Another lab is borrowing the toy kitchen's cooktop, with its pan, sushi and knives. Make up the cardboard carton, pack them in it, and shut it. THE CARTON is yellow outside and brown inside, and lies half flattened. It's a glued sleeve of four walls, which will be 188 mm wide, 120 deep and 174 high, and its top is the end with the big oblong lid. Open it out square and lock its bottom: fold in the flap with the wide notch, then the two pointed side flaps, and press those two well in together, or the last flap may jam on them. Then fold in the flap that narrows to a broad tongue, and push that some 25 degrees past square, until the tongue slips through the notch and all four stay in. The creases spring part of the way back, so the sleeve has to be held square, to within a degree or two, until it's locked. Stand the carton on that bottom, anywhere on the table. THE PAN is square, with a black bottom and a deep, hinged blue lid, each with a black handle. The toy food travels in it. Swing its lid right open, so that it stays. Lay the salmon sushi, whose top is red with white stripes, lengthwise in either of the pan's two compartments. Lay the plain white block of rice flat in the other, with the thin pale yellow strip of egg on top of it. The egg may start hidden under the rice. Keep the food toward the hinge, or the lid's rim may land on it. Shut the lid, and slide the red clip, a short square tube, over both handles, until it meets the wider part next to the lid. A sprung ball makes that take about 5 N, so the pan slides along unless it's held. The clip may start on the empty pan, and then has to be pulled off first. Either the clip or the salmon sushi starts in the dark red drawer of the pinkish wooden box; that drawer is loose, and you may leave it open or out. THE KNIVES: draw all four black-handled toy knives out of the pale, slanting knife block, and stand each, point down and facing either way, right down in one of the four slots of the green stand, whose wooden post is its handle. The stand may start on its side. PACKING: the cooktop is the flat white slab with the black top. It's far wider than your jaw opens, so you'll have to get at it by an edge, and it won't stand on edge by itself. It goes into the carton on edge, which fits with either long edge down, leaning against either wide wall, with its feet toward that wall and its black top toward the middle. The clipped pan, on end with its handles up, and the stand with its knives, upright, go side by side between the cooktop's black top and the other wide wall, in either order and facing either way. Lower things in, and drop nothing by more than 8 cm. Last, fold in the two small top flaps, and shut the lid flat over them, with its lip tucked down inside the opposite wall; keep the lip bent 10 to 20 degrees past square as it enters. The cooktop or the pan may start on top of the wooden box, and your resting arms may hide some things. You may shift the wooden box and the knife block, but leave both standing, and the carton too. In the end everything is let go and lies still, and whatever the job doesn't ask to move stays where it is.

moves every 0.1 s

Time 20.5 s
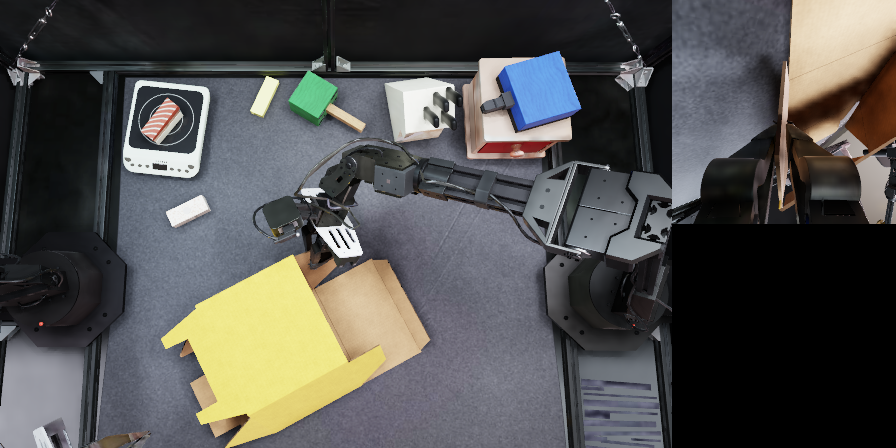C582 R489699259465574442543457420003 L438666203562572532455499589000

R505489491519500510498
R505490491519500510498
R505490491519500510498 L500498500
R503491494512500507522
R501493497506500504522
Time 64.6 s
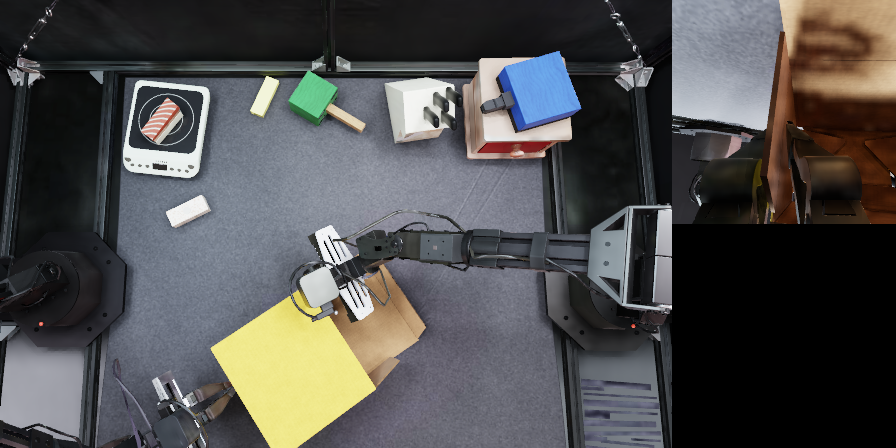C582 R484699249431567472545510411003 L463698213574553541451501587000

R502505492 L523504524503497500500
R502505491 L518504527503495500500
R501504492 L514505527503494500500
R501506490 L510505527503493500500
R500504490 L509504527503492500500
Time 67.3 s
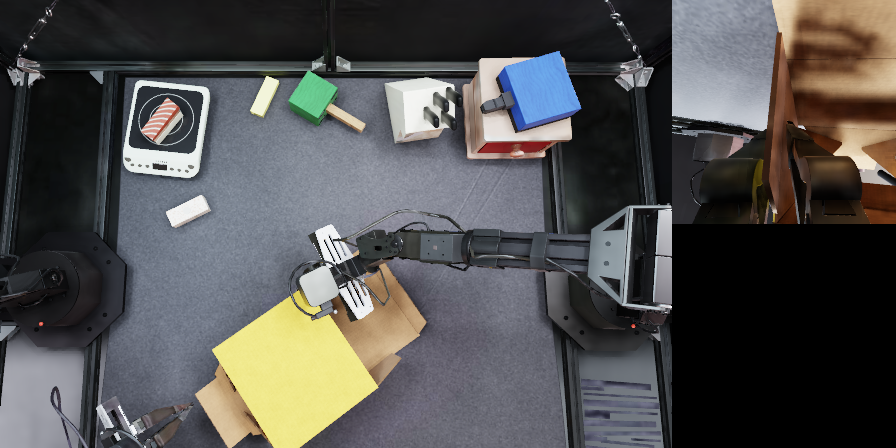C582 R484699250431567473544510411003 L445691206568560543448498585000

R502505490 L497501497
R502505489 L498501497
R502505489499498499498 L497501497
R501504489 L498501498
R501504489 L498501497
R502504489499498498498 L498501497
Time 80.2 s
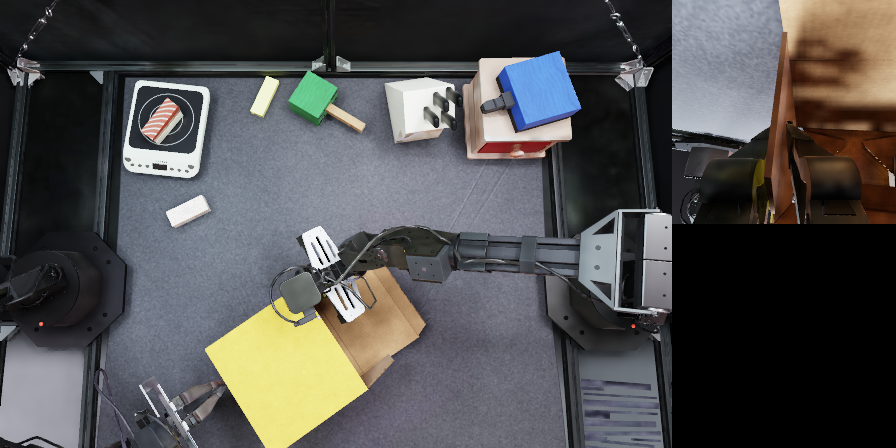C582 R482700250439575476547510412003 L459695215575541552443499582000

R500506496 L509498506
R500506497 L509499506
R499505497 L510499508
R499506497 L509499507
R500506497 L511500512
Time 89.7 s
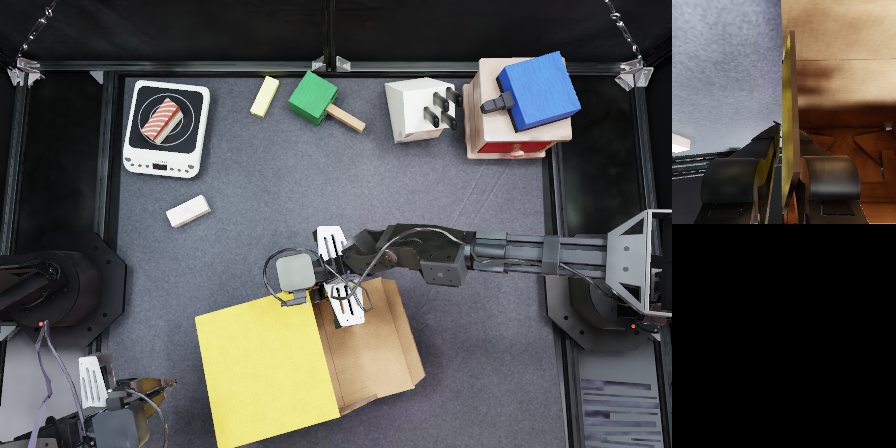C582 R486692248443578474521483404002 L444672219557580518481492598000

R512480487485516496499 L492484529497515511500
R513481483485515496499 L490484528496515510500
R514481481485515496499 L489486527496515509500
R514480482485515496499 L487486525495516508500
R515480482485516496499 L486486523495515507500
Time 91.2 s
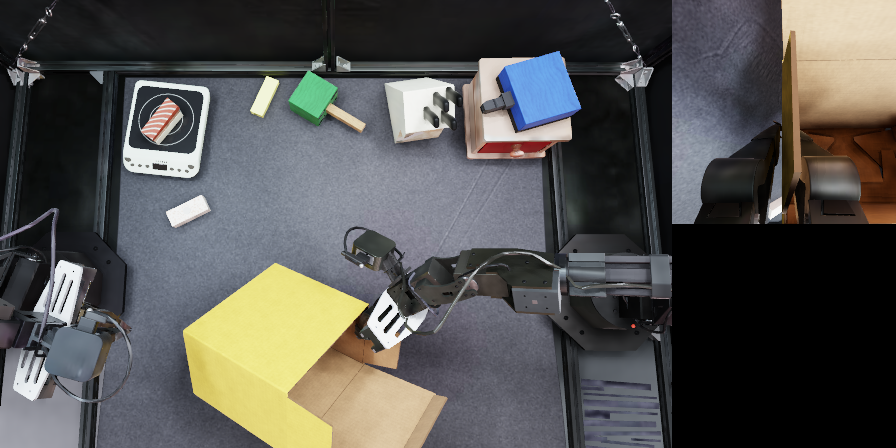C582 R508681234445575464442434452002 L433659237543590488526500596000

R508485482485514494499 L506500498
R505485483485514494499 L505501498
R502485482485513493499 L505501498
R499486483485512493499 L506501498
R496485483485512493499 L506501499
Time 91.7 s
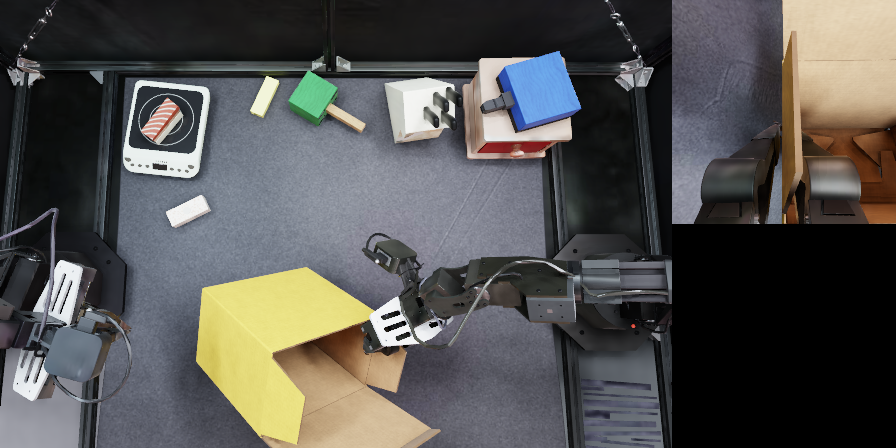C582 R511679229446574459424436484002 L433658237543590488526500596000

R494482483486512493499 L505501498
R491481482486513493499 L505502498
R491483481486512493499 L506501498
R491483482485512494499 L505502498
R491484483485513493499 L506501498
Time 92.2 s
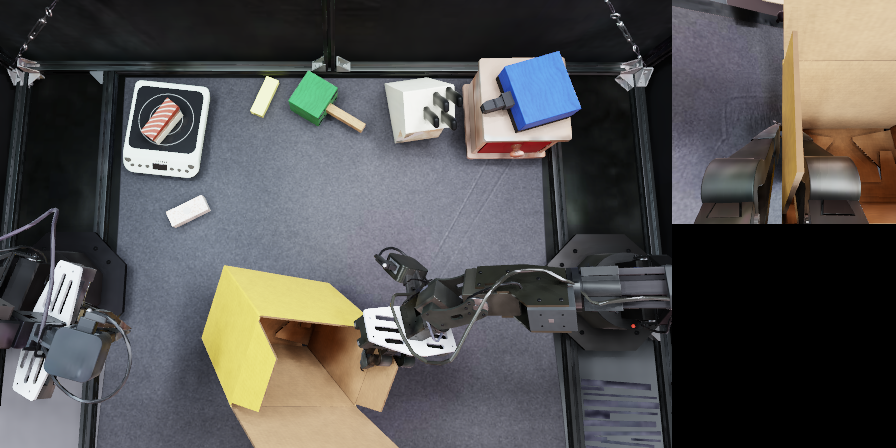C582 R509675223447572455416448517002 L433658237543590488527500596000

R491485482485513492499 L506502498
R491484481485513493499 L505502498
R492485481485513493499 L505501498
R492485482485513492499 L506502498
R492486483486513492499 L505501498
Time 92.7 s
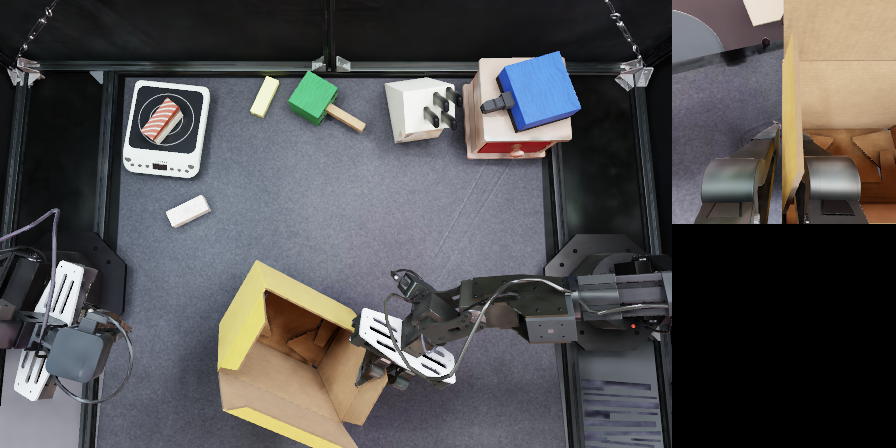C582 R508672217447569451417469546002 L433659236543590488527500596000

R493486483486512492499 L504500499
R494486483486512492499 L505500499
R494485483485513492499 L504500499
R494488486486512493499 L504500498
R495489488487511494499 L504501499
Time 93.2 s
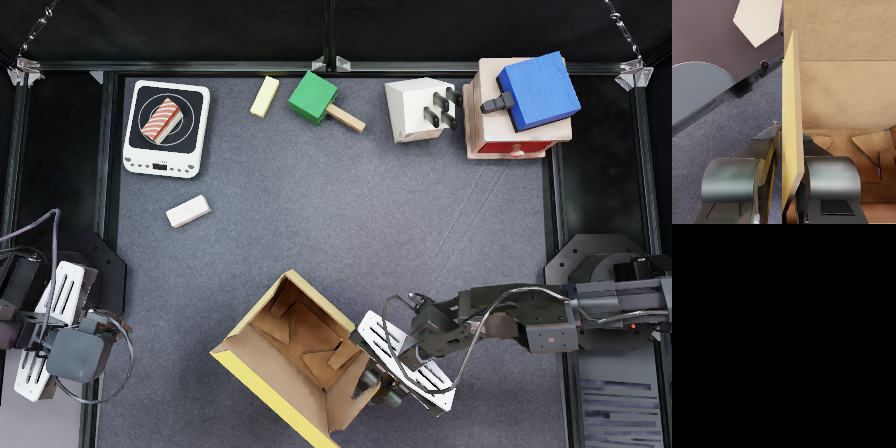C582 R507669213446566448427494568002 L434658236543590488527500596000

R496498491492507497499 L504500499
R497505492496502500499 L504500499
R499511493 L504500498
R501508494 L504500499
R501508495 L504501499
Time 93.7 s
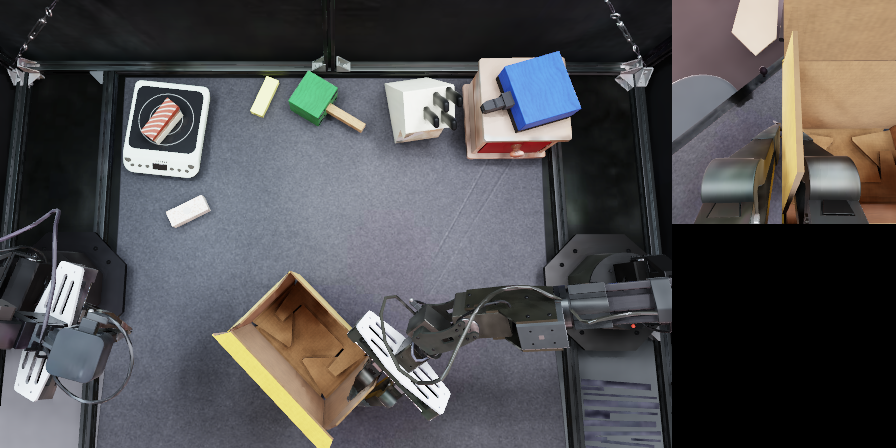C582 R506672212445564447430499571002 L434658236543590488527500596000

R500506495 L504500499
R501507495 L504500499
R501508495 L503501499
R500508496 L503500499
R500507496 L504501499
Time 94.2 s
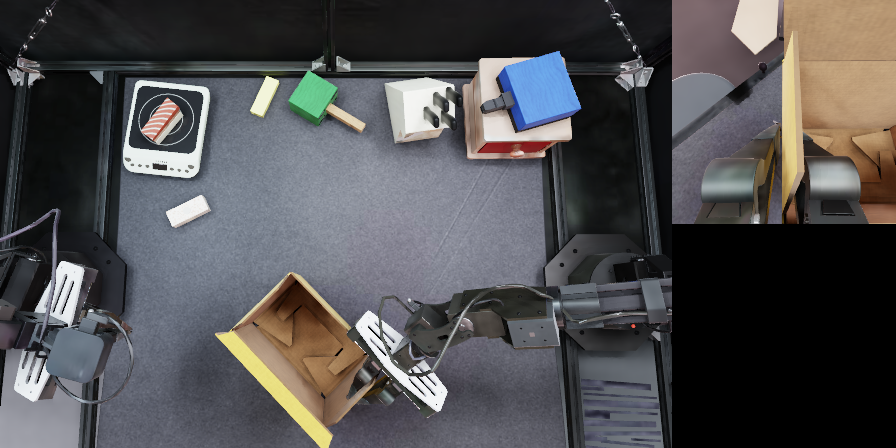C582 R506675212445564447430499571002 L434658236543590488527500596000

R501504496 L504501499
R501503496 L504501499
R502502495 L504500499
R501501495 L503501499
R502503496 L504500499
R501502497 L504501499
R502502496 L504501499
R502503496 L504500499
R502503495 L504500499
R501502496 L504501499
R501502496 L504501500
R502503496 L503501499
R501502497 L504500499
R502503497 L504501499
R502503496 L503501499
R502503497 L504500499
R502502497 L504501499
R502502497 L504500499
R502503497 L503501499
R502503496 L504500499
R502501497 L503501499
R502501496 L504500499
R502502497 L504501499
R502502496 L504500499
R501503497 L504500498
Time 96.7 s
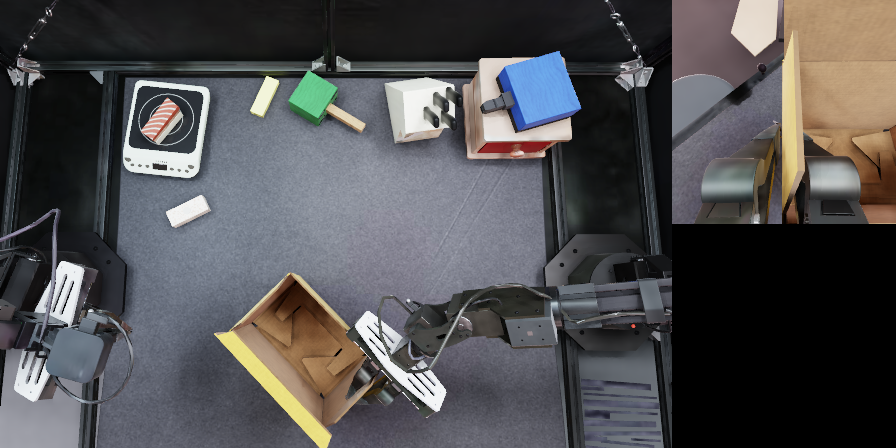C582 R505676212444564447430499571002 L434658236543590488527500596000

R502503497 L515493503495503495500
R502502496 L526486507491508490500
R502503496 L534481514488507486500
R502502496 L536481514486507486500
R502503496 L534482513486508485500
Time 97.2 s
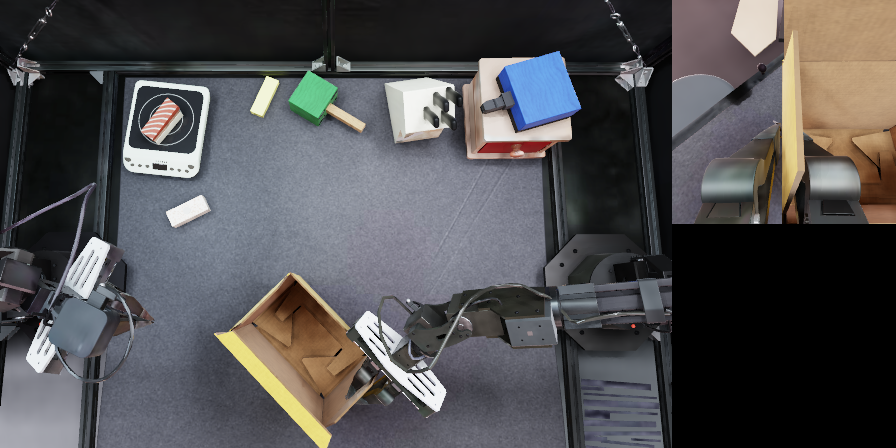C582 R505676212444564447430499571002 L444652240553580471542505591000

R502503496 L532483512486508483500
R502502497 L529486513485508483500
R502502496 L526488515485508483500
R501502497 L523494515485508484500
R501502497 L519496515485508484500
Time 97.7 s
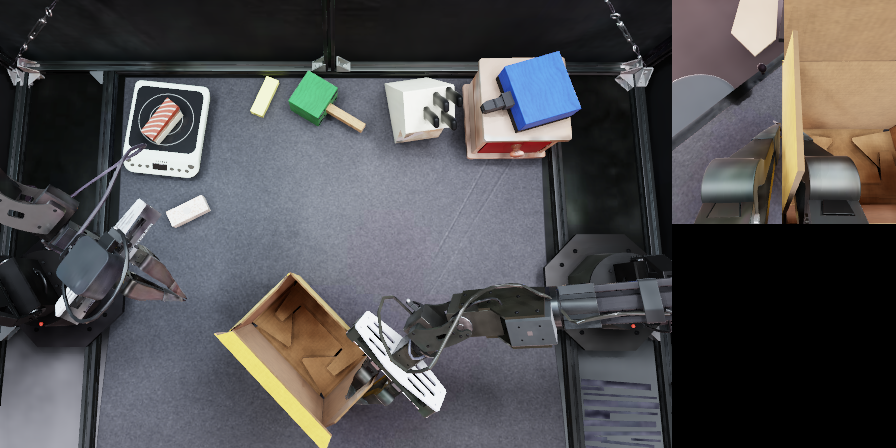C582 R505676212444564447430499571002 L455646247566557451557505582000

R502502497 L516498514484508484500
R502501496 L515497514484507482500
R502503497 L512498513485506482500
R502502496 L509497511485506482500
R502502496 L511500503486505485500
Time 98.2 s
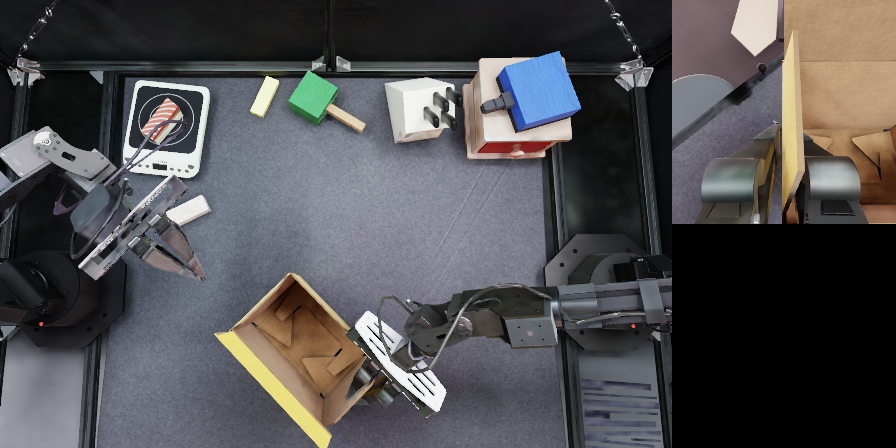C582 R505676212444564447430499571002 L460645253570530435568501573000

R502502497 L514501495488504487500
R502503497 L521501482491503492500
R502503497 L525502471494502497500
R502503496 L520501476496500499500
R501502497 L519501476
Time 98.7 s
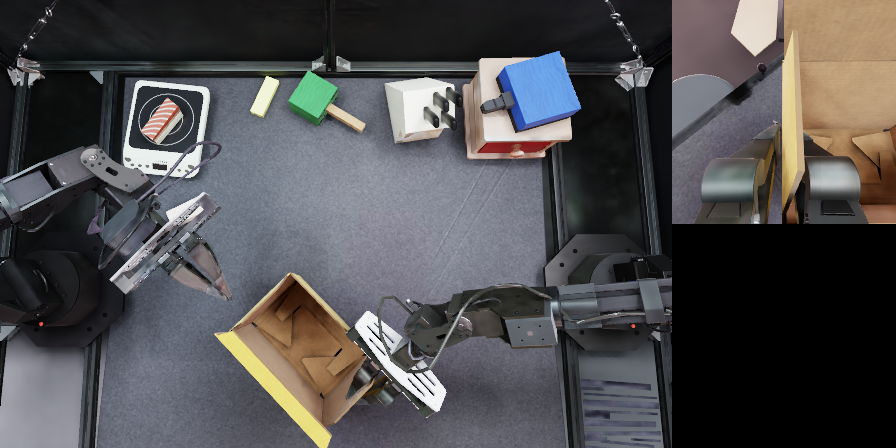C582 R505676212444564447430499571002 L469645246570519431571500571000

R502502497 L522501476498498501500
R502502497 L517500478
R502503497 L503496474503500506500
R502501497 L492491472508499510500
R502502497 L491489477507500506500
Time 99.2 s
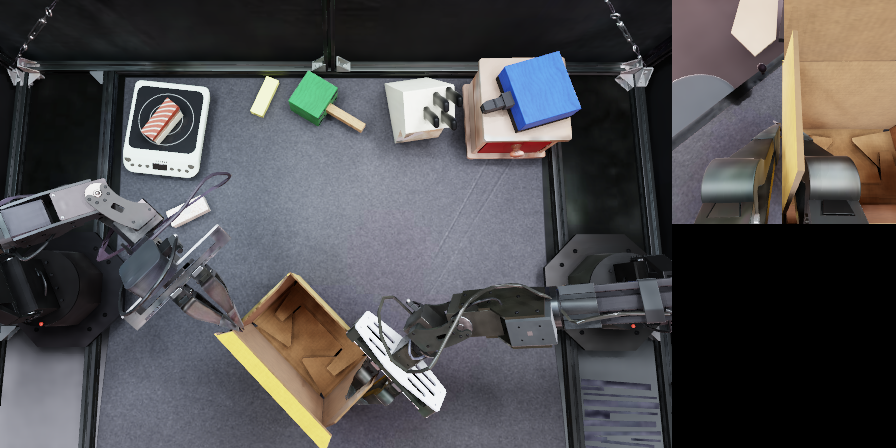C582 R505676212444564447430499571002 L472646235568529432570503571000

R501502497 L486490476509501507500
R501502497 L480491476511500511500
R502502497 L483491478509501507500
R502502498 L481499477511501507500
R502502497 L477507478512500511500
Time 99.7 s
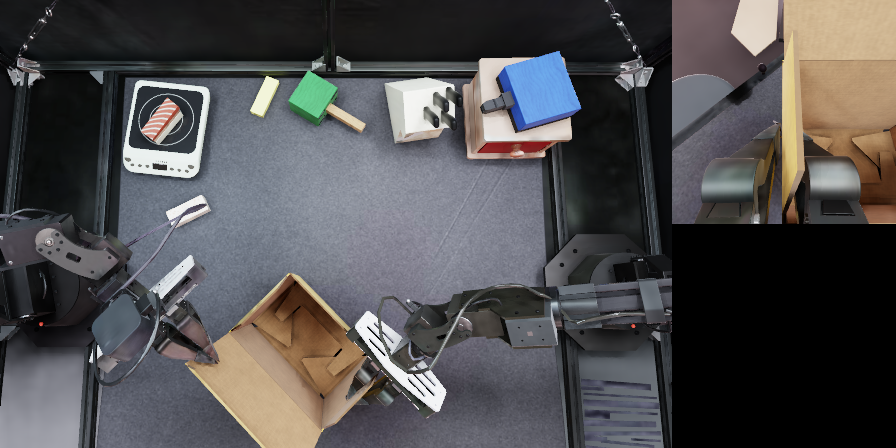C582 R505676212444564446430498571002 L464646226561550438570503572000

R501502497 L482505481509501508500
R501502498 L482511482511501508500
R502503498 L482517483512500511500
R502501497 L486513485510501508500
R502503497 L487518486511502508500
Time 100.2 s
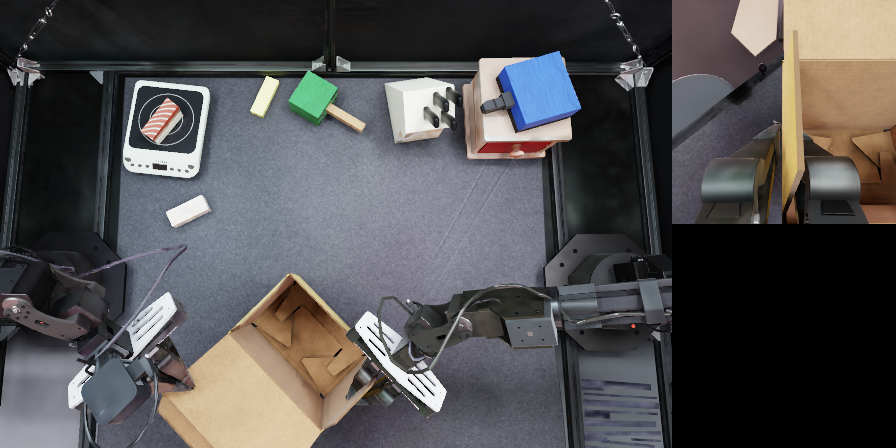C582 R505676212444563446430498571002 L456653218551568447571502571000

R502503498 L488524488512500511500
R501501498 L491519488509500508500
R502502496500499499535 L496499503504501504500
R501501498500500499535 L502480520
R501500497500500500525 L503479521
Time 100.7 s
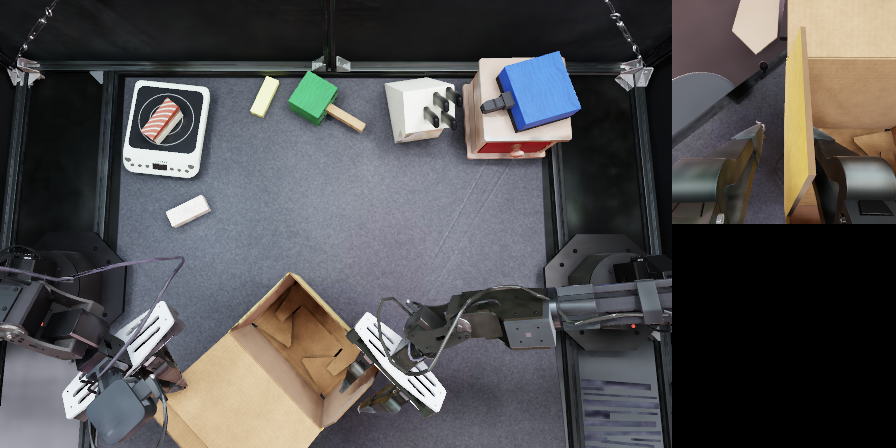C582 R506676211445564446429498571032 L453655219543578454571502570000

R500491500500500500507 L512480524500498500500
R500482502 L519481524
R499479503 L521483523
R496472504 L526490521500499501500
R494468506499501503500 L532493519500499502500
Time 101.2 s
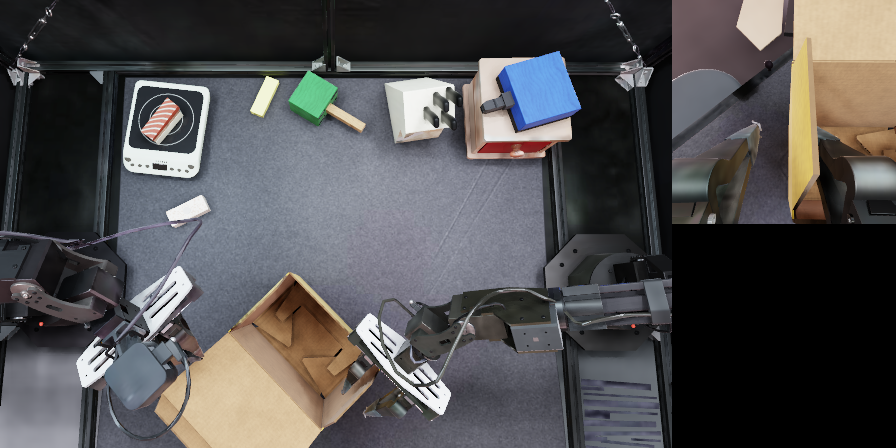C582 R507673211448566446428500570036 L461649228543579456571501570000

R493467507499501503500 L533496518500499502500
R493467507500501503500 L535496520501499501500
R494467507500501503500 L536497520501499502500
R494468507500501503500 L535496519
R494475507500501503500 L533505515501499501500
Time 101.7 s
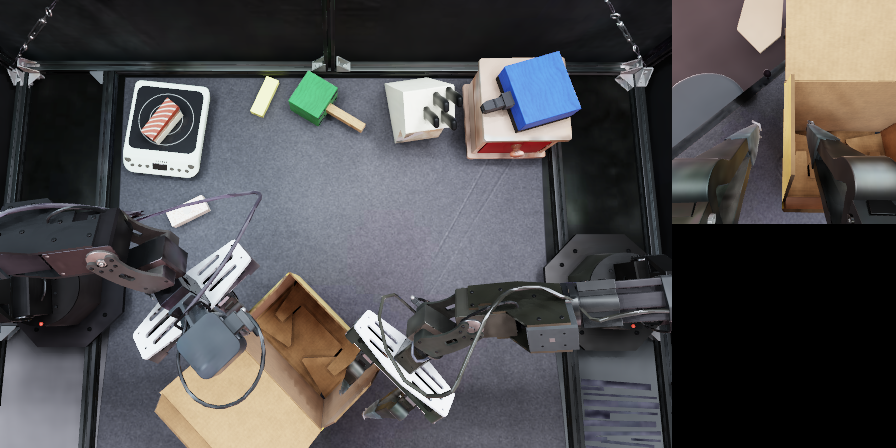C582 R506665213448566446428500570036 L476649236540582458571501570000

R496481504499501503500 L532514510
R496486504499502503500 L525524501
R495486504499502503500 L519527494
R501488498499502503500 L502521502
R506488492499501503500 L486516510
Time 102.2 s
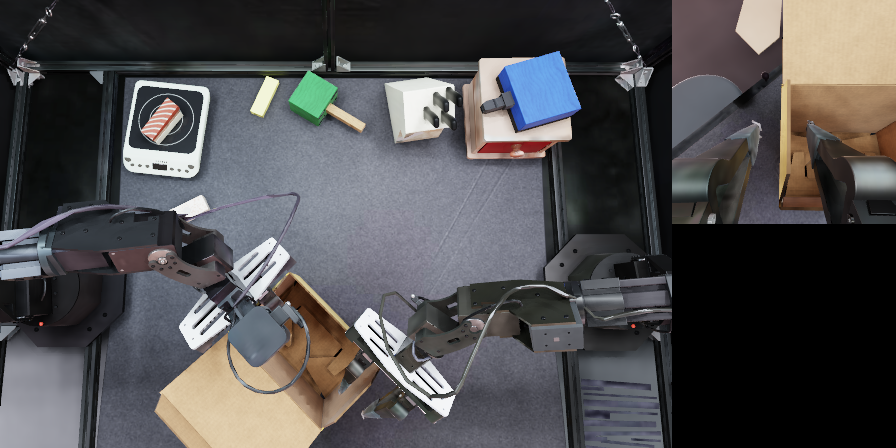C582 R506664213447565447429499570036 L484659238540582459571500570000

R510490489 L478507520
R514494484 L475502525
R515495485 L473499524
R515495484 L473497524
R515495484 L481483515
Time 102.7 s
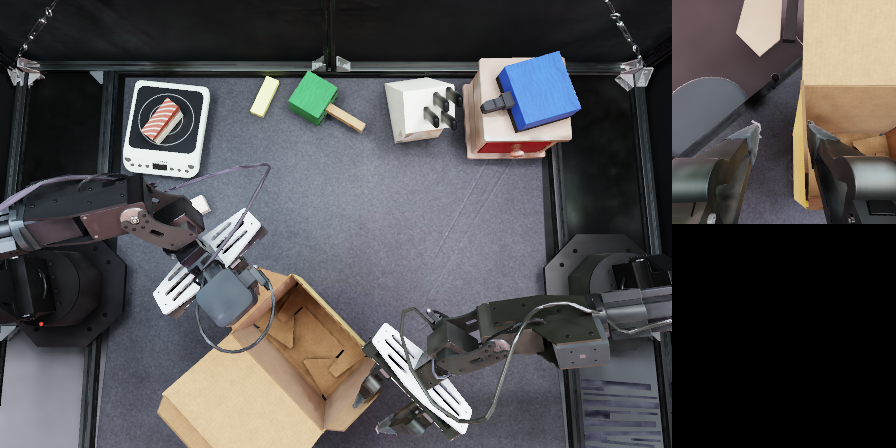C582 R511663208446565447429499571036 L475660248540582459571500570000

R516496483 L490470506
R514479492 L496460501
R512462502 L499455499
R507457509 L499467500
R502462509 L499481500
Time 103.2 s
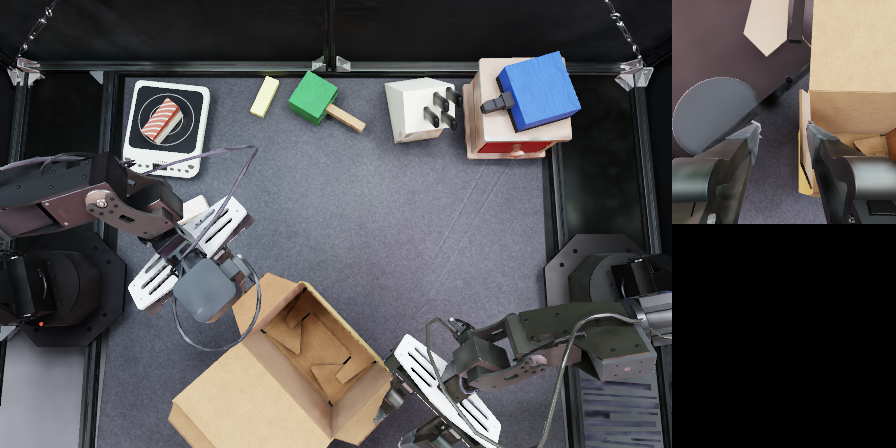C582 R517656206447565446428500569036 L473648249539582459571502570000

R499471508 L499490500
R498476507 L500493500
R498478506 L500492500
R498479505 L499493500
R498481505 L500493500
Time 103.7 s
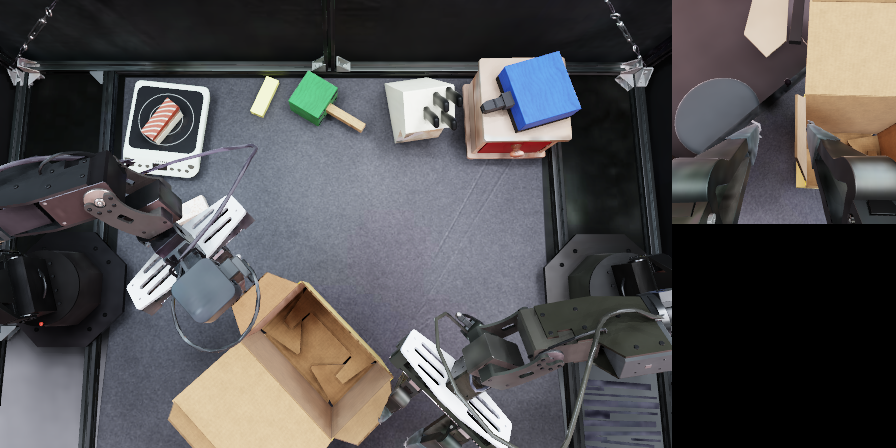C582 R518650208448566446428499569036 L473647249538583459572502570000

R497481505 L499493499
R498480505 L500494501
R497482505 L500494500
R497487505 L500493500
R496488504 L500494500
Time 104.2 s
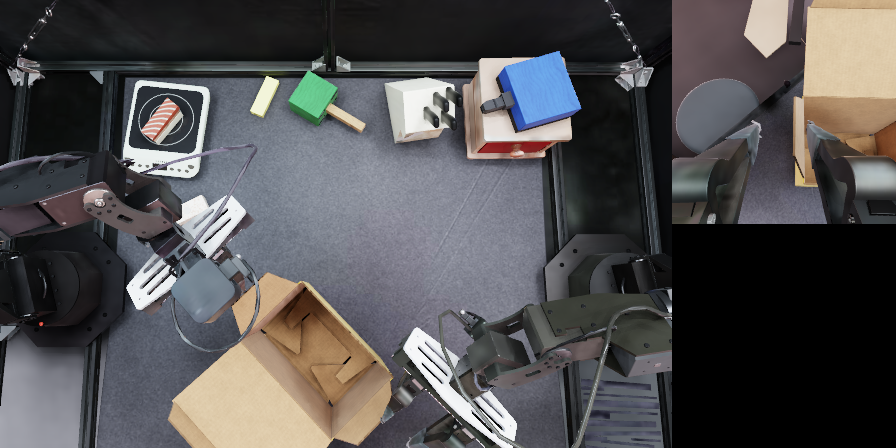C582 R518648208447566446428499569036 L473647249538583459572502570000

R497488502 L500492500
R497489502 L500493501
R497488503 L499493500
R497488502 L500494500
R496490503 L499493500
R496488502 L500493500
R497489503 L500494500
R497490502 L500493500
R497489503 L499494500
R497489503 L500493500
R496489503 L500492500
R497489502 L500493501
R496489504 L499494501
R497489503 L500493499
R497489502 L500493500
R496489503 L500493499
R497490503 L499493500
R497489502 L499493500
R496489503 L500494500
R497490502 L499493500
R497489502 L500493501
R497489502 L500494500
R500491517501503499500 L489496495500494500500
R504495531503505496500 L477499490502489501500
R507497543504506494500 L469503484503487502500
R504493531503505497500 L477504486501491502500
R504494531503505497500 L476506488501491502500
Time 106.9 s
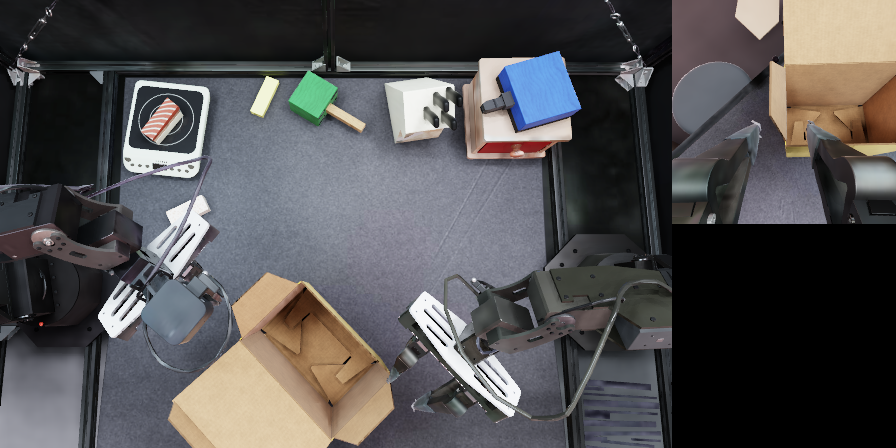C582 R521650220451572452431502573036 L465647245542585467561501580000

R506497534504505496500 L470510488501488503500
R507497542505506495500 L465510484502487502500
R504495531503505497500 L476508487502492501500
R505496529503504497500 L475511490501491502500
R507497534505504496500 L469514491501488503500
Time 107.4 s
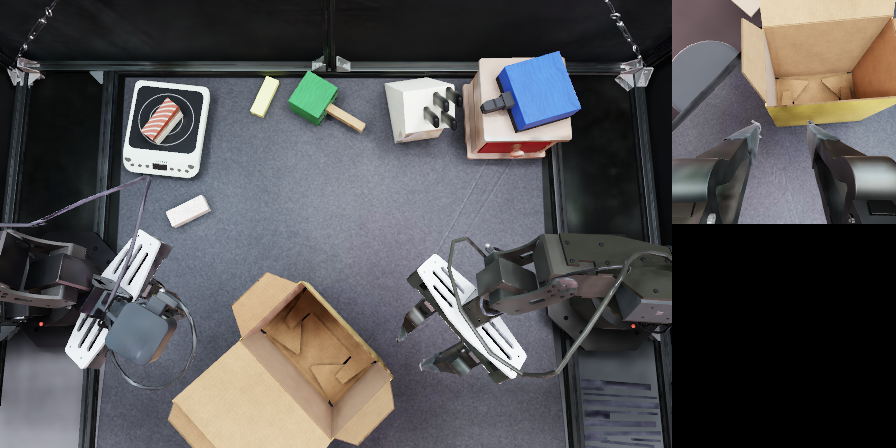C582 R525652233455579459436504576036 L453651241543587477545501589000

R508498542506505495500 L462515487501487503500
R505497531504504497500 L474512489501493501500
R506498530504504497500 L474513493500493501500
R508499534504504496500 L469516494500489502500
R510500542505505494500 L463518492500488502500
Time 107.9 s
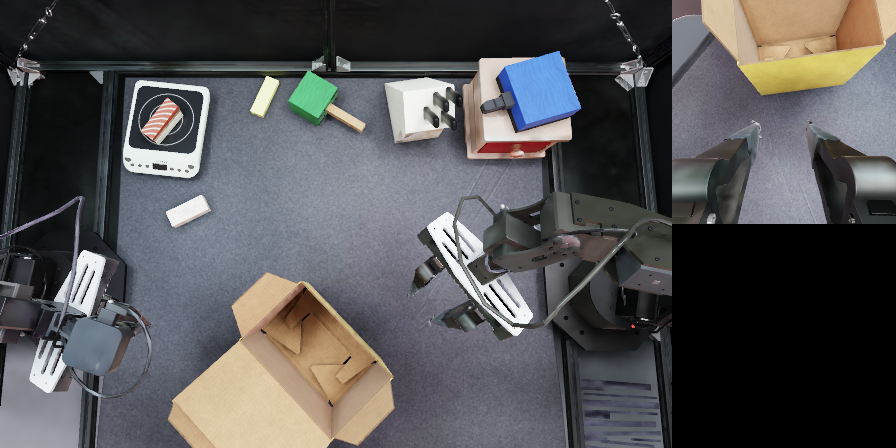C582 R529654247460585466440504580036 L440655237545588485529502596000

R506498532504505496500 L474514493500494502500
R507500531504505496500 L487511498
R509501534505504495500 L497508502
R511502543506506494500 L498506500
R507500532504504496500 L498507500
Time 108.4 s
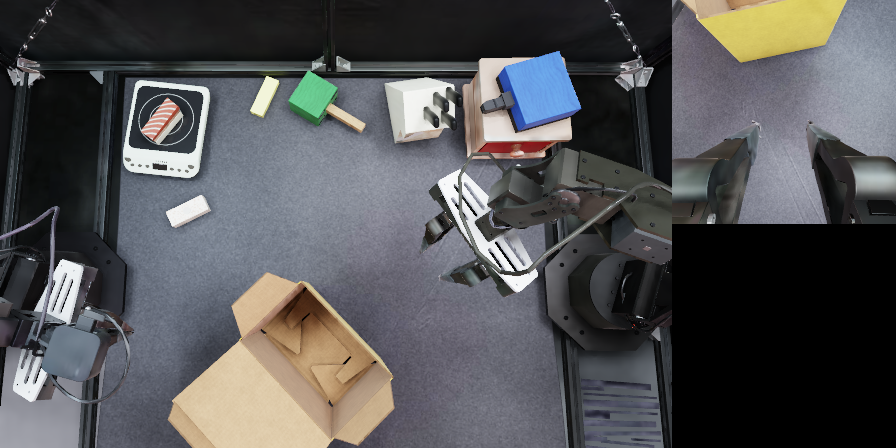C582 R534656261466591474446504584036 L435656236545588486526501596000

R508499531504504496500 L499506500
R510500535505504494500 L499506500
R514501542506506493500 L499506500
R510499531504505496500 L499506499
R510499531504504496500 L499507500
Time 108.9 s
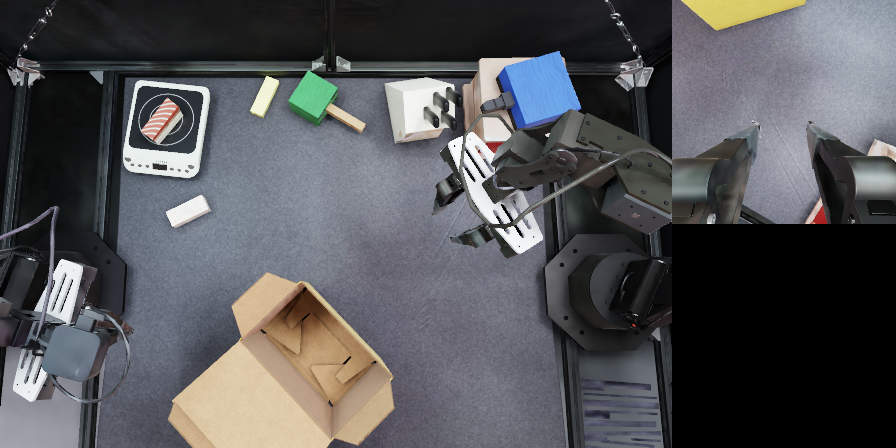C582 R539658274473594481450504587036 L435656236545588486526501597000

R512499535505504495500 L499505500
R516501541505505493500 L499506500
R511499531504505495500 L499506499
R511499531504505496500 L499506500
R514499534505505495500 L500506500
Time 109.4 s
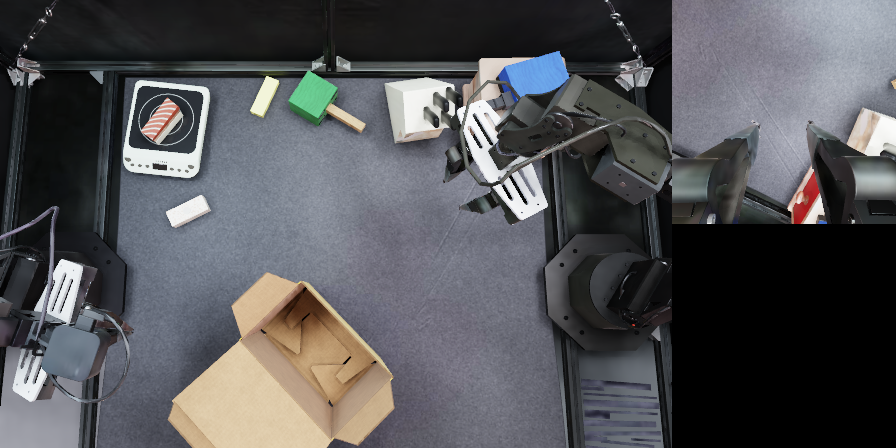C582 R544660286481597487455503589036 L435656236545588486526501597000

R518499543506506494500 L500506500
R513498531504505496500 L499506499
R513498530504504496500 L499506499
R516499534505504494500 L499507500
R520499541505506493500 L499506500
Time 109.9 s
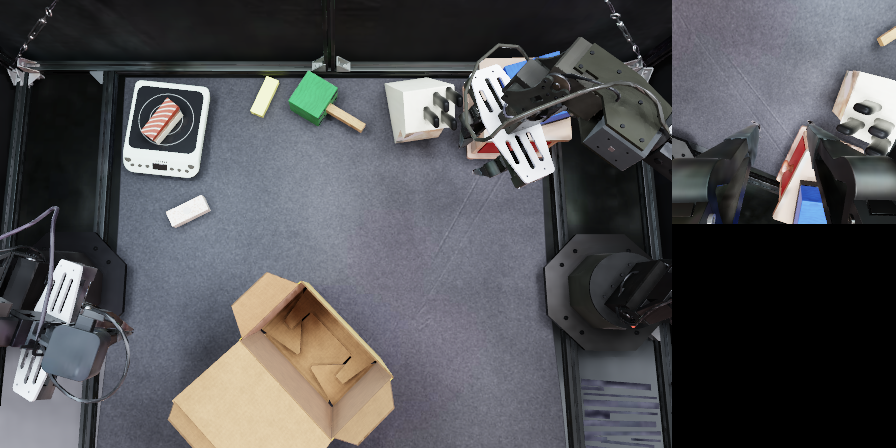C582 R551661300489599493461503592036 L435656236545588486526501597000

R515497531504505496500 L499506499
R515498530504504496500 L499507500
R517500534505504496500 L499506499
R521501541506505495500 L499506499
R517499530504504496500 L500505500
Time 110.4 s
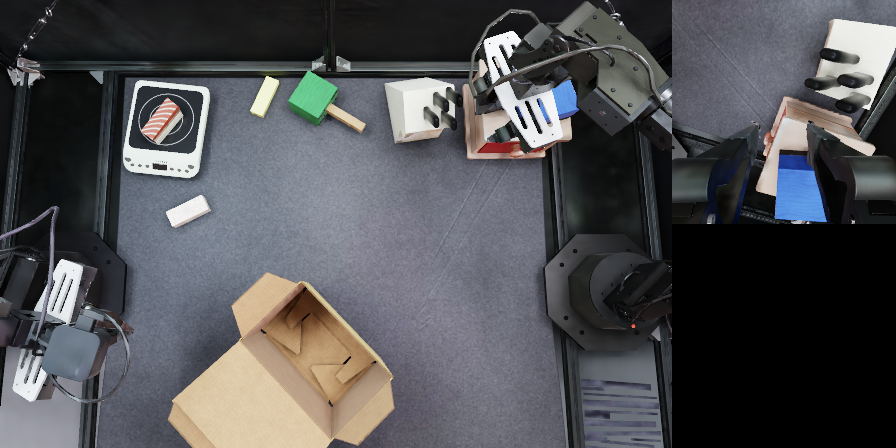C582 R558663312497600497466502594036 L435656236545588486526501597000

R516501530504504496500 L500506500
R516503532505504495500 L499506500
R518504533505504495500 L499507500
R516503530504503496500 L500506499
R511505521504502498500 L499507500
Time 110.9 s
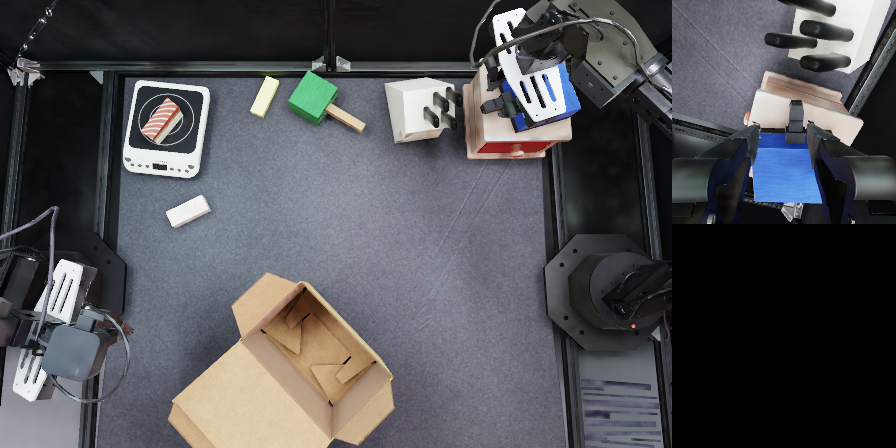C582 R564667323504600500469501595036 L435656236545588486526501597000

R508507515503502499500 L499507500
R506509510502502499500 L499507500
R507509506 L499506499
R507507505 L500506499
R507506506 L499506500
